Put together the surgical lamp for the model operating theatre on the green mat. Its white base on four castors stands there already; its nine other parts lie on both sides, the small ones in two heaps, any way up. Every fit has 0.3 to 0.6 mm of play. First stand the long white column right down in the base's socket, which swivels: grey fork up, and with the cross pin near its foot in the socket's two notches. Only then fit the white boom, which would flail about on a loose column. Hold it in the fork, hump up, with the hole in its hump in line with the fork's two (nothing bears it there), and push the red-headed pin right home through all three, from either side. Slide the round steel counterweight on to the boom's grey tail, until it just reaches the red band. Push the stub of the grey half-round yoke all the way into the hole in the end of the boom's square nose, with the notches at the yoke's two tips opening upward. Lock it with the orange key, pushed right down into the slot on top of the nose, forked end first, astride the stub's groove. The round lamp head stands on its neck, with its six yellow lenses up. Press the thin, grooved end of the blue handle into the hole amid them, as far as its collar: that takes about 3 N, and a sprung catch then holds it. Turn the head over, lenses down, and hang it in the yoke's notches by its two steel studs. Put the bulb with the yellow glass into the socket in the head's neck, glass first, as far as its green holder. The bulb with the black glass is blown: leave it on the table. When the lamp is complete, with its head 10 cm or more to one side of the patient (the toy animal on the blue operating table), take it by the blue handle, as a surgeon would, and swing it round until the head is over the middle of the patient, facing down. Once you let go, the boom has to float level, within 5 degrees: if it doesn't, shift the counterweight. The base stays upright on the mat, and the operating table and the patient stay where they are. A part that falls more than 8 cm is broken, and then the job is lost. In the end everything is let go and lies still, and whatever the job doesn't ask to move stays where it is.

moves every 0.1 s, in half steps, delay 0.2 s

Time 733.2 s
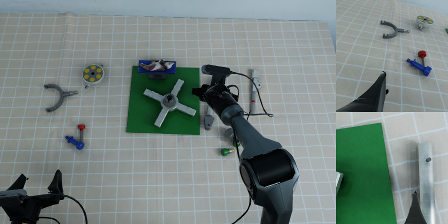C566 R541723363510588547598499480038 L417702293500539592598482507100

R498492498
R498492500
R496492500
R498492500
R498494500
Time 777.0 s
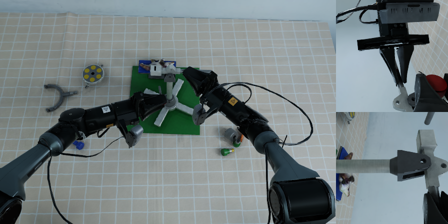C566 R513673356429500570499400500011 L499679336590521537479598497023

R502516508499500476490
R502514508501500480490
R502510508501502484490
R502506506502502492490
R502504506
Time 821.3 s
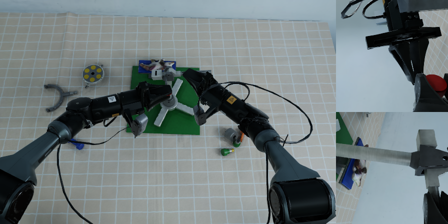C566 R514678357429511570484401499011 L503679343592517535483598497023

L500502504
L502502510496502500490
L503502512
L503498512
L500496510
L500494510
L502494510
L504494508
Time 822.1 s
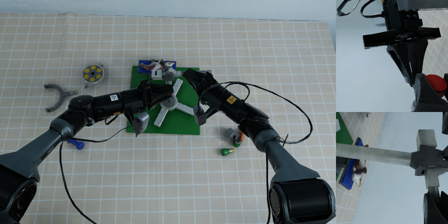C566 R514678357429511570484401499011 L504679344592518534483598495023

L504496508
L504496510
L502496510
L500496510
L498496510
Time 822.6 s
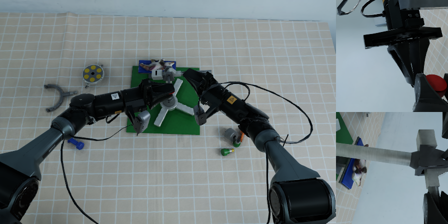C566 R514678357430511570484401499011 L505679344593518533483598495023

L498498510
L498498508
L496498508
L496500506
L498500504
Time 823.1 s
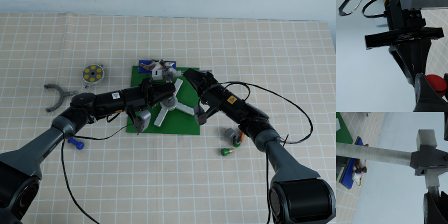C566 R514678357430511570484401499011 L505679344593517533483598496023

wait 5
R498498498
R492496498
R492498498
R492500500
R492502500
R490502498
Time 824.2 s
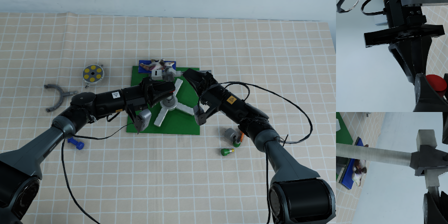C566 R514678357430511570484401499011 L505679345592518534483598496023

R492502498
R492502498
R492502498
R492502498
R492502498
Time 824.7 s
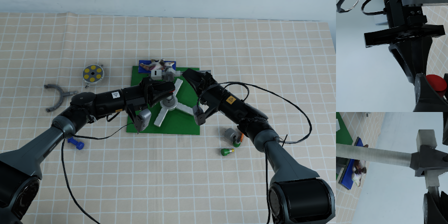C566 R513678357430511570484401499011 L505679345592518534483598496023

R494502498
R496502500
hold
hold
hold
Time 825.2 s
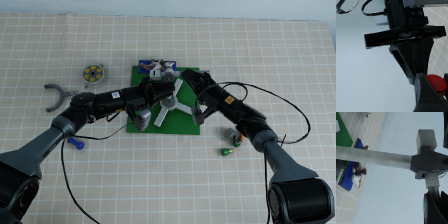C566 R512678357430511570484401499011 L505679345592518534483598496023

R502498500 L498500500
R504494500
R504498502 L498500502502506500490
R504502502 L498500502502510500490
L496498502502514500490
R504500502 L496498504502514500490
L498496504502514500490
R504500502 L498496506502514500490
L496496506502514500490
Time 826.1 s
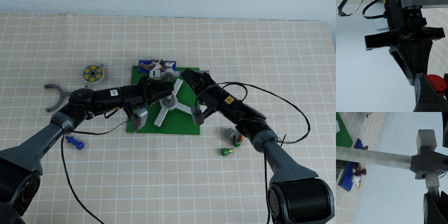C566 R512678357430511570484401499011 L504679346594517528483598498023

L496496504502514500490
R500498500 L498494504502508500490
R498498500 L502494502
R498498500 L504494502
R496496500 L502494502504500500490
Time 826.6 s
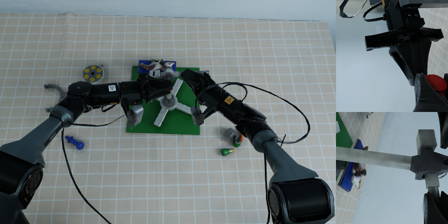C566 R512678357429511570484401499011 L504679346596517522483598499023

R498496500 L502496502506500500490
R498496502 L500496504508502500490
R500496502 L498498504506504500490
R502496502 L498496504504506498490
R504496502 L500494502502508498490
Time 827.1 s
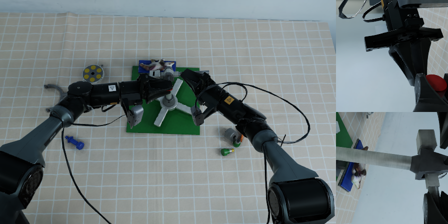C566 R512678357429511570484401499011 L504679346596517522483598500023

R506496502 L498494500500508500490
R504496502 L500492498496504500490
R504496502 L502492498494502500490
R502496502 L504492500494498500490
R500498502 L504492500
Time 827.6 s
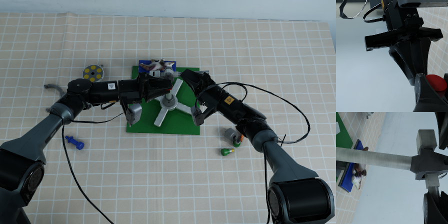C566 R512678357429511570484401499011 L503679347597517520483599499023

R500498500 L502496500502498500490
R500500500500500500490 L500498502506498500490
L500498502508498500490
hold
L502496502
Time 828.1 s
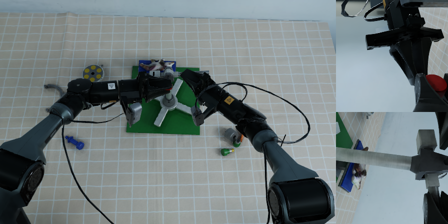C566 R512678357429511570484401499011 L503679347597516520483599499023

L502496502
L500496502
L500496502
L500496500
hold
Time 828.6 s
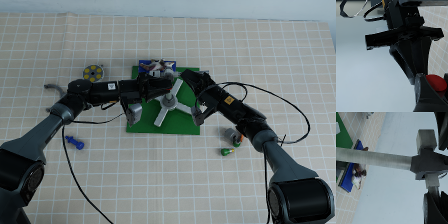C566 R512678357429511570484401499011 L503679347597516520483599500023

hold
hold
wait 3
R500500500500500500514 L500496506
R498500500500500500509 L498498510
R500500500500500500506 L499496514
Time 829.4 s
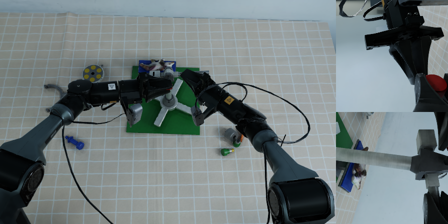C566 R512678357429511570484401499012 L503679347596516521483599500023

R500492500 L501496518
R500488500 L503496518
R498490500 L501496518
R500490500 L501496514498498500490
R500490500 L500496510496496498490
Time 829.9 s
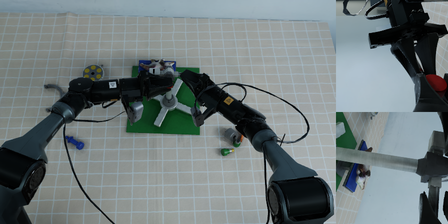C566 R512680357429513570482402500020 L504679349596517521483599500023

R500490500 L500496508500496498490
R498492500 L500496508
R500492500 L498498508504498500490
R500492500 L496500510506498500490
R500492500 L496500508506502500490
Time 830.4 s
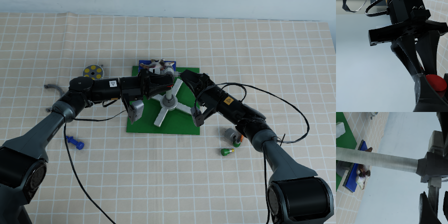C566 R512680357429513570482402500020 L504679349596516521483599499023

R500492500 L496500506504504500490
R500494500 L498498506500506500490
R500496500 L498496506498508498490
L498494504494506498490
L500494504492502498490
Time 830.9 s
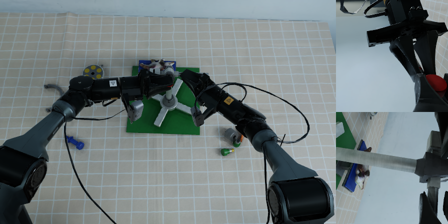C566 R512680357429512570483402500020 L504679349597517519483599501023

L500494504492496498490
L502496506494494498490
L502498506498492500490
L500498508502488500490
L500498508506490500490
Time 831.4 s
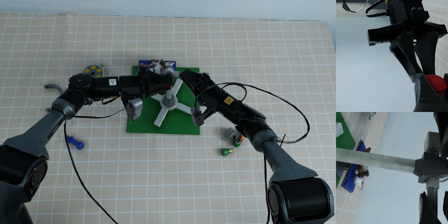C566 R512679357429512569483401500020 L504679349597517520483599497023

L498498508508492500490
L496500506510498500490
L496500504510502500490
L496498502502504500490
L500496500496506498490
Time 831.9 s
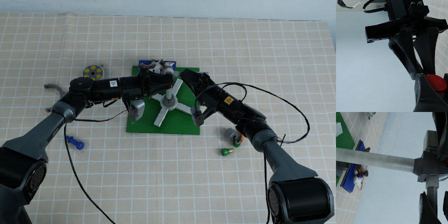C566 R512679357429512569483401499020 L504679350596517524483598501023

L500496500496506498490
L500496500498506498490
hold
hold
hold
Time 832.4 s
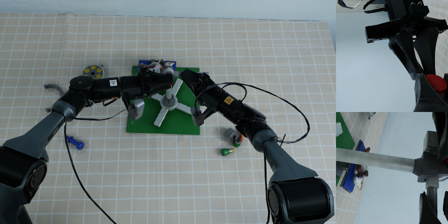C566 R512679357429512569483401499020 L504679350596517522483598500023

hold
hold
hold
hold
hold
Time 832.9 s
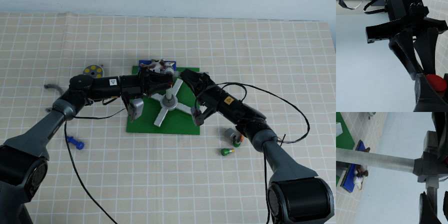C566 R512679357429512569483401499020 L504679351596517521483599500023

L500498504
L500498508
L500498510
L501498512
L500498510502496500490
L500498506
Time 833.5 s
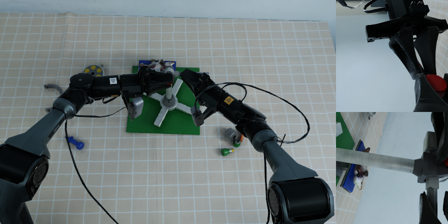C566 R512679357429512569483401499020 L504679352597516520483599500023

L500498504
L500498504
L500500504504496500490
L498500506506498500490
L498500506
L498500504502502500490
hold
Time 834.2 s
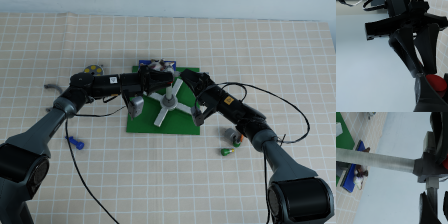C566 R512679357429512569483401499020 L504679352596516521483599501023

L498498502498504500490
L498498502
L500496502496502500490
L500496502496498500490
L500496502494496500490
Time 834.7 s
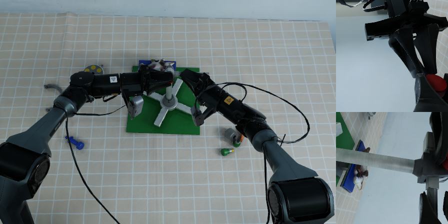C566 R512679357429512569483401499020 L504679352597516519483599501023

L500498502498496500490
L500500502502498500490
hold
hold
hold
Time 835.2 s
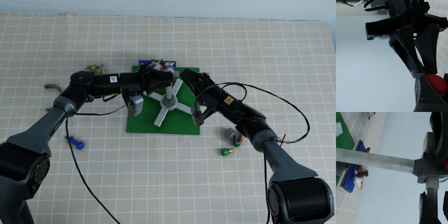C566 R512679357429512569483401499020 L504679352597516519483599501023

hold
R500500500500500500508 L500498502500496500526
R500500500500500500508 L500498502498496500526
R505500478500500500505 L500498500498498500520
R512500455 L500512496
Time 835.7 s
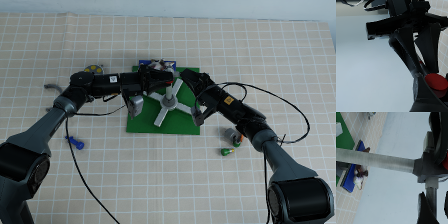C566 R512679357429512569483401499026 L504677354596515522484599502045

R516496419490512500520 L502518494494502504500
R517490395482522499519 L502516494494502502500
R533510406464540500510 L485514479
R548536426448552501500 L468510464
R570570451436560503500 L436504467486492501481
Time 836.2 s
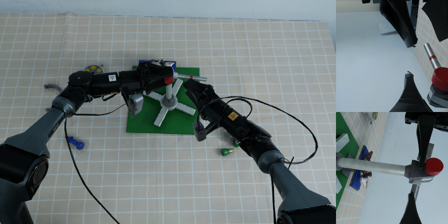C566 R515676341436516575484402508046 L504678353596515523484599500047

R582590462430562503500 L411496480476482499481
R584604460428560504500 L395498515460466494490
R582608452428558504500 L390504539445454491500
R575608436428556504500 L384512554437448487500
R570608422426556504500 L381516558435442485500
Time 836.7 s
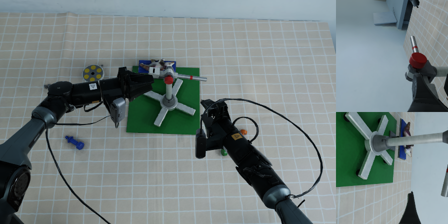C566 R531692331472554579502418557046 L484679352591520536489596473029

R564596427426556504500 L376522552437442481500
R563586435428558504500 L374530546439442481500
R554566461430558505500 L372544540441442479500
R547554482432560505500 L374558534443444479500
R544546502434562507500 L375572524445446479500
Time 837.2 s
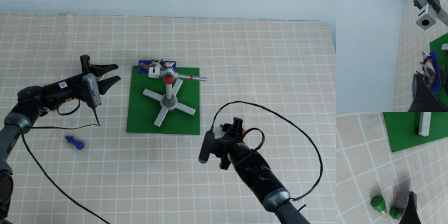C566 R543707320496586551535453581046 L459684361574531560521575437029

R543542514434564509500 L377580516447448479500
R541542526438562511500 L380588508449450478500
R538542534441560513500 L384596502451452480500
R531538526450548510500 L387604492451454480500
R525532519460536510500 L389608483451454480500
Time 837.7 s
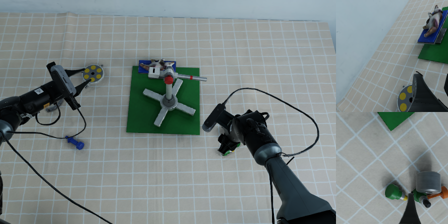C566 R550714326503599516569486571046 L437697363557543570552547429029

R516522503474518505500 L392608471451454478500
R510514496484508501500 L394608465453452476500
R506508492490502498500 L404600459457454478500
R506508492494500498500 L414594456459456478500
R506508492494500498500 L436570463469466483500
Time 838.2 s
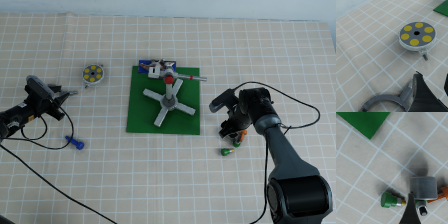C566 R553717330499600502580499561046 L414718357540559570582512444029

R506508492494498498500 L454554470477476487500
R504508494 L477532481488488495500
R504506496 L489520489492496498500
L498514494
L500512496
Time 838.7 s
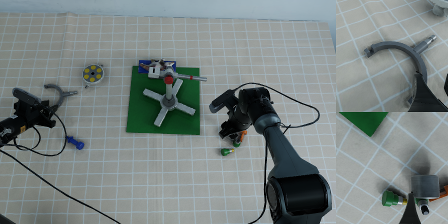C566 R553718329500600499580501560046 L407725353534565568589501455029

L498510496
L498510496
L500508498
L500506498
hold
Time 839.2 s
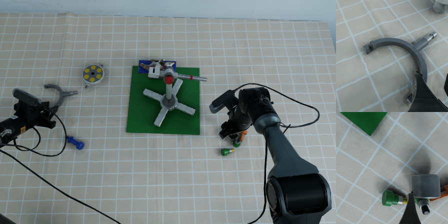C566 R553718329500600499580501560046 L407726352534566567589500455029

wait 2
R498516500
R498530500
R496538500
R496534500
R496530500
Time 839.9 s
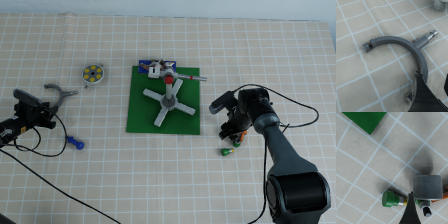C566 R553721328500600498580501561046 L407726352534566567589500455029

R496526502
R496524502
R496520500
R496518500
R496520500
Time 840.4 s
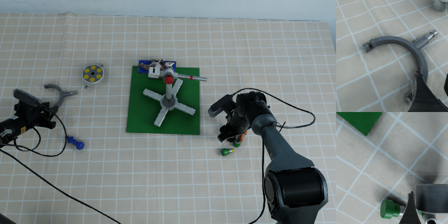C566 R553726328500600498580501560046 L407726352534566567589500455029

R496522500
R496518500
R496510500
R496506500
R496504500
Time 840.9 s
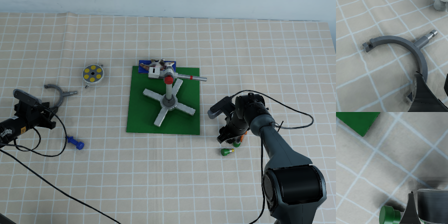C566 R553728328500600498580501560046 L407726352534566567589500455029

R496504500
R496504500
R498504500
hold
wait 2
R498500498500498500460
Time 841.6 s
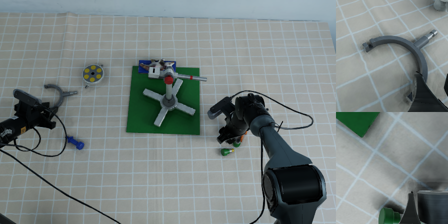C566 R553729328500600499580501560046 L407726352534566567589500455029

R500500500500498500460
R500498500500500500463
R500498500500500500463
R500484498500500500463
R500468496
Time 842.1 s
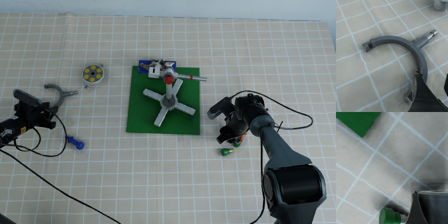C566 R553729328500600499580501561038 L407726352534566567589500455029

R502448496
R504426500
R504436504
R502454506
R502474504
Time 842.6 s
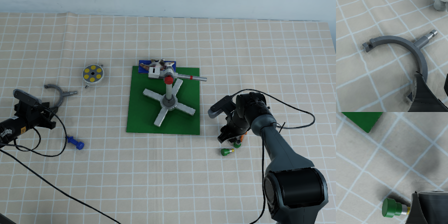C566 R553722328500600497579502561038 L407726352534566567589500455029

R502480504
R502480506
R502480506
R502482506
R502488504
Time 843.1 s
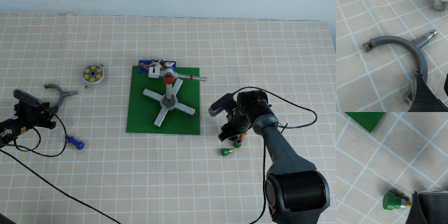C566 R553720328500600498579501561038 L407726352534566567589500455029

R502494502
hold
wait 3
R505492514512498493490
R509484528523494489490
R525470555543488480490
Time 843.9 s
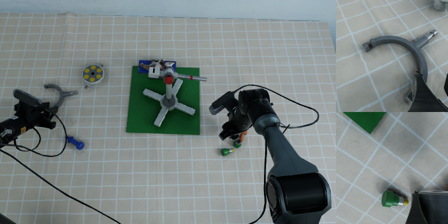C566 R553719328500600499579500561038 L407726352534566567589500455029

R534462576559482473490
R539448594569478471490
R539436604575476472490
R527424609575470474490
R515416607575464478490
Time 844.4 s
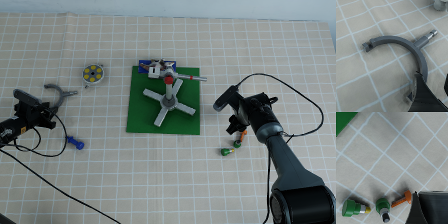C566 R561711341515592535568465564038 L407726352534566567589500455029

R501412600571458480490
R486408591569452485490
R463412572563444487490
R445416557560438491490
R423430530550430496490
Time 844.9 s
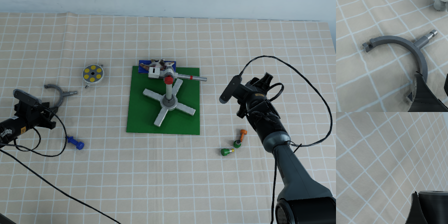C566 R563694361508562578540426554038 L407726352534566567589500455029

R408440509542424496490
R395460479528420499490
R388476455520418501490
R394490453510436506490
R402496459504452506490
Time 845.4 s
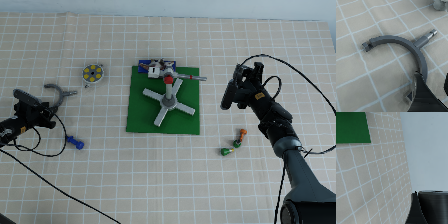C566 R549686362473543586513413548038 L407726352534566567589500455029

R423498476500474508490
R433498485498486508490
R451498490498492508490
R470498493498496508490
R484498495498498506490
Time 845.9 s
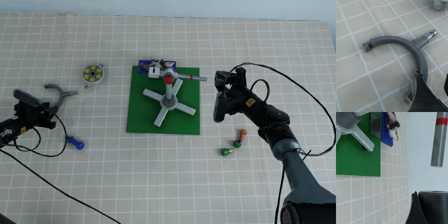C566 R536686358456541579503412548038 L407726352534566567589500455029

R490498496498498506490
R490498496498498506490
R488498495498498506490
R490498496498498506490
R492498496
